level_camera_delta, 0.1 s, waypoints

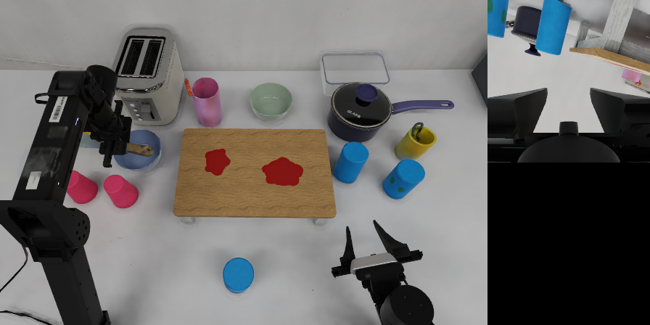R 246 641 182, -10 19 98, -95 28 -15, 53. L -309 659 402, -2 100 9, -3 9 -100, 24. Camera 789, -1 88 47, 100 1 0

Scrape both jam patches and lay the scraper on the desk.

R480491491497493498499 L541477472501515488476
